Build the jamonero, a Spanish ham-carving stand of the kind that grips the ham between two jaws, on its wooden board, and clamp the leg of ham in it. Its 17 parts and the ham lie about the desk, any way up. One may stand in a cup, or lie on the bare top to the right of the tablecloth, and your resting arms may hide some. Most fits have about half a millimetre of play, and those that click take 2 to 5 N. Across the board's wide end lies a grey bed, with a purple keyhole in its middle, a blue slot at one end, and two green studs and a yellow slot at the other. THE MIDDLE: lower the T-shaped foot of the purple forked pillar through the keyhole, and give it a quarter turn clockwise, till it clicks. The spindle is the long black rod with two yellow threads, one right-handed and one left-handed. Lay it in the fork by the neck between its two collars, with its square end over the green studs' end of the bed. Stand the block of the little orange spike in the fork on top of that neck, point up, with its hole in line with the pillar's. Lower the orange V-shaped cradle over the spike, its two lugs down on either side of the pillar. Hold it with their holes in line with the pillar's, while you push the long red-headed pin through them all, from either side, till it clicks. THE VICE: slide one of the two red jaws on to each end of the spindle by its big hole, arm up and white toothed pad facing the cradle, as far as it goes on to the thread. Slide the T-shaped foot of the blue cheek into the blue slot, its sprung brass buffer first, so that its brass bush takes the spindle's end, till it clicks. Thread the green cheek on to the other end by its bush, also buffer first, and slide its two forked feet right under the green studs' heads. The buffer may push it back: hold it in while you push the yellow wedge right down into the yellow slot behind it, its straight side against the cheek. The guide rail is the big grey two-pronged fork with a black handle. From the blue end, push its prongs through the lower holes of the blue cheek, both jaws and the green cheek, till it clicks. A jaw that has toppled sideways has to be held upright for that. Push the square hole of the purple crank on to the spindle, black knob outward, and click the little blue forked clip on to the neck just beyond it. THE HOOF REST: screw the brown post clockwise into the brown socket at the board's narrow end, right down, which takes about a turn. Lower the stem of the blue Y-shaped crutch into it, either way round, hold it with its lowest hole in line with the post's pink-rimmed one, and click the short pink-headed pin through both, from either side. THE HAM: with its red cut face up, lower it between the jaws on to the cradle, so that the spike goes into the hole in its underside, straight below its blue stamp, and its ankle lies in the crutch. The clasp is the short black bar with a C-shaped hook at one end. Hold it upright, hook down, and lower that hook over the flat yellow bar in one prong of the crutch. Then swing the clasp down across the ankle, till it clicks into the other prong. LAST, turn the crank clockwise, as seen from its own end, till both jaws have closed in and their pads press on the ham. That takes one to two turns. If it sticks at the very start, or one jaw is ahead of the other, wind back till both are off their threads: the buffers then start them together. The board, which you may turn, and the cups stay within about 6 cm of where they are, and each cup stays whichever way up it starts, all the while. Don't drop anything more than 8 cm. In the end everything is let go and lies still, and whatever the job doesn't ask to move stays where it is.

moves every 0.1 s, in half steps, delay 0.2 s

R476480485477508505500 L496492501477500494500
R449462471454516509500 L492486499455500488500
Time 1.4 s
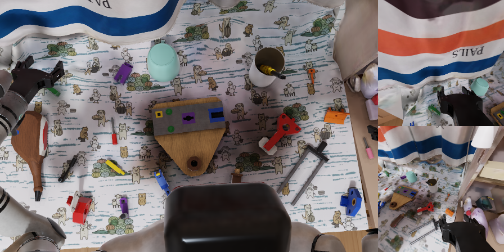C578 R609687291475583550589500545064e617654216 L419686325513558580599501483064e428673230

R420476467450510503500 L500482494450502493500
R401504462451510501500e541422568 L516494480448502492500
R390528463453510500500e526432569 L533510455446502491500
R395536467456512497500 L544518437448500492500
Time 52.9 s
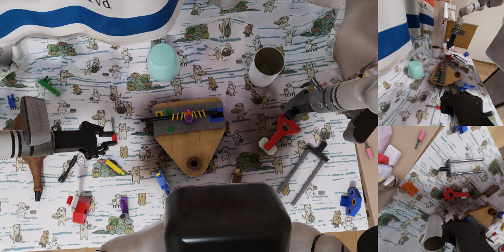C578 R560715307469594515433490426000e621615262 L455706285578561516529487405019e398648220

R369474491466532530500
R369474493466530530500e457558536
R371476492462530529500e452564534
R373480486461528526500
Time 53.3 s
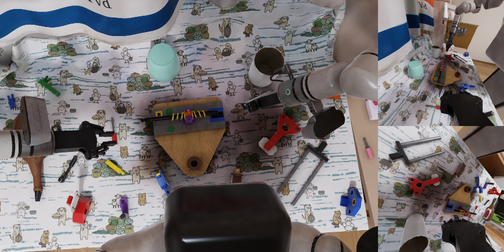C578 R532708306449586504423455455000e613623271 L455706285578561516529487405019e398648220

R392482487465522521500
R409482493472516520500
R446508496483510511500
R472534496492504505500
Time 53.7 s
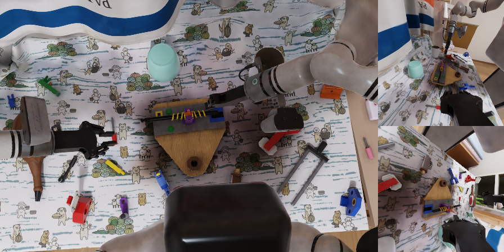C578 R509704305435575494426435484000e604632277 L455706285578561516529487405019e398648220

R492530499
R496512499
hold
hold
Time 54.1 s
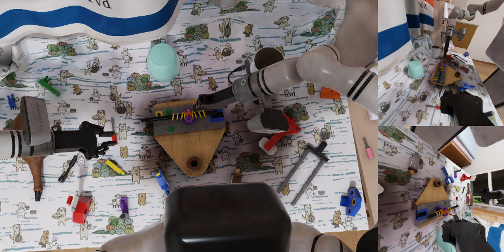C578 R504708304432572492428431491000e601637277 L455706285578561516529487405019e398648220

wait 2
R541502504495522492520
R584502509491544484520
R613502517492552482516
R616498520493554485500
R619498517491554484500
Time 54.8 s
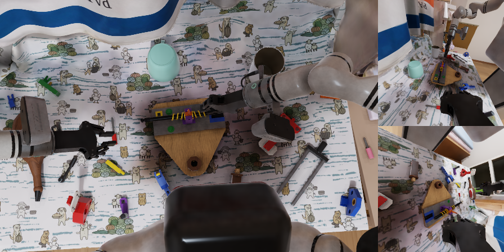C578 R513709304435576501424436510018e608632274 L455706285578561516529487405019e398648220

R621496518491552484500e554454445
R623496519490552486500e546462442
R624502515488552487500
R624500515488554487500
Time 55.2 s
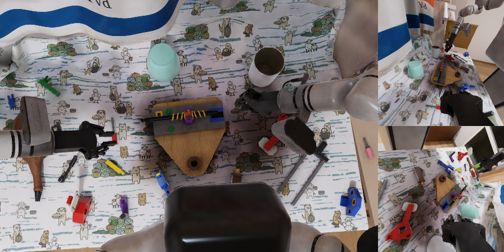C578 R536708307447583517430445545019e619621264 L455706285578561516529487405019e398648220

R619498517490554488500
R619502517491554488500
R617504517490554488500e515480465
R614508515490554486500e509490474
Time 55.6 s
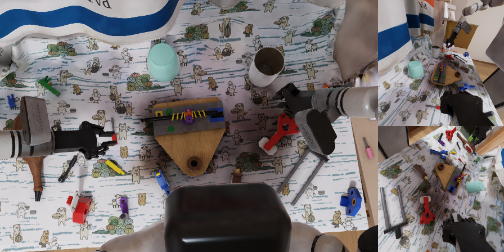C578 R559709310462589527450456575019e625613255 L455706285578561516529487405019e398648220

R611512516490554486500
R607518517492552487500
R601522519493554485500
R591534520493552483500
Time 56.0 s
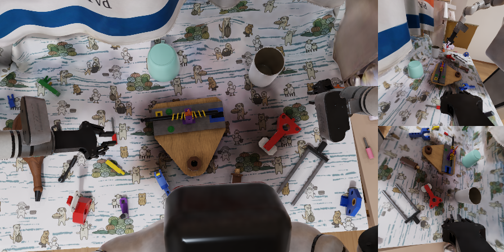C578 R581711313481593531481465592019e626610251 L455706285578561516529487405019e398648220

R577540523497550484500
R540526514499528491500
R509508505499506496500e498520506
Re500510500
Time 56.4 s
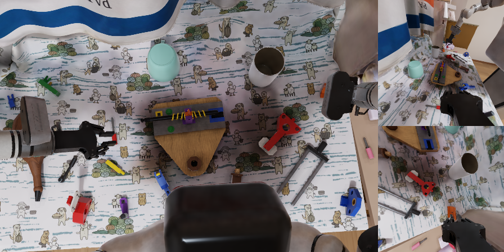C578 R599717317503595531513469594019e625614254 L455706285578561516529487405019e398648220

hold
hold
hold
R503506503
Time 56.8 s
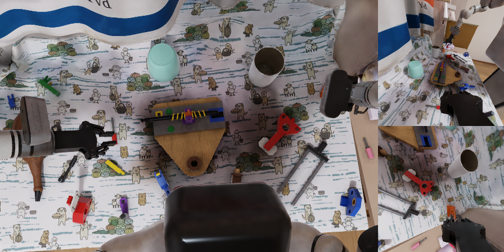C578 R599718317504595531514469594019e625616255 L455706285578561516529487405019e398648220

R507512509500498500500
R508514513
R504512512499498502500
R503512510
R503510510500498500500
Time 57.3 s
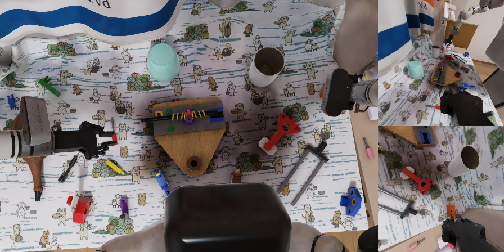C578 R601720319504595531512469594019e625617255 L455706285578561516529487405019e398648220

R501508509
R501506509502498501500
R503506510
R504508508500498500500
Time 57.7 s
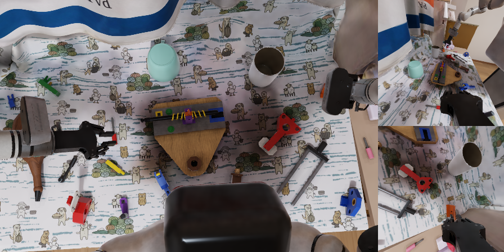C578 R601722320504595530511469595019e624619256 L455706285578561516529487405019e398648220

R502506505
R500504506
R502504507
R500504506500498500500
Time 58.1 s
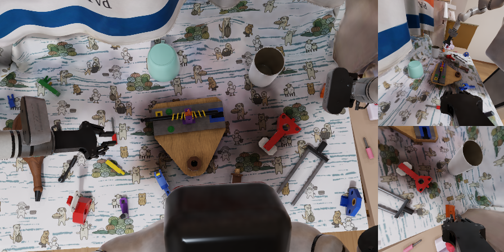C578 R602723321503595531510469595019e624620256 L455706285578561516529487405019e398648220

R500504506
R500504506
R500504506
R500504506501498503500
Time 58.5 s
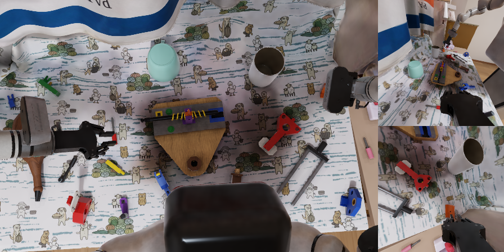C578 R603724322503595530509469595019e624621257 L455706285578561516529487405019e398648220

R502504507
R502504505
R501504504
R501502504
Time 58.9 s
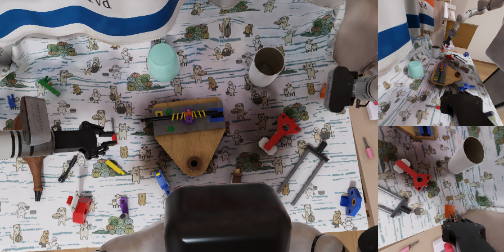C578 R603725323503595531508469595019e624621257 L455706285578561516529487405019e398648220

hold
hold
hold
hold
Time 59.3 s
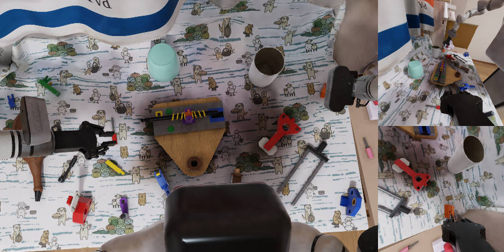C578 R603725324502595531509469595019e623622257 L455706285578561516529487405019e398648220

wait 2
R501508504
R500514506
R501514504
R501512504
R502512505
R501512504
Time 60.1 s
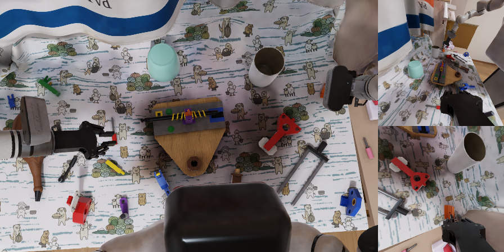C578 R604728325502595531509469595019e623624258 L455706285578561516529487405019e398648220

R501510504
R501506503
R501506503
R501508503
